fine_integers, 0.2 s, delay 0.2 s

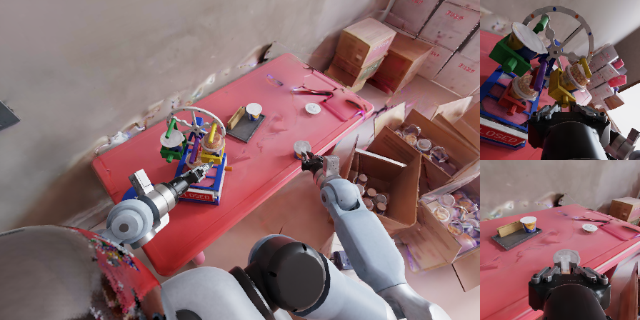R 284 -639 80, 75 -42 -51, -49 -87 0, 18. L 375 -276 216, 31 -86 -40, -49 -51 71, 16. Camera -22 -100 883, 44 -33 -83, -59 -81 0
28365,-63913,7957,24465,-6337,14022,1767,37512,-27591,21648,20174,-3464,6646,1593

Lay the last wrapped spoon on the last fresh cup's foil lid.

28305,-64708,7873,24336,-6523,13936,0,37406,-27609,21570,20151,-3530,6598,3176
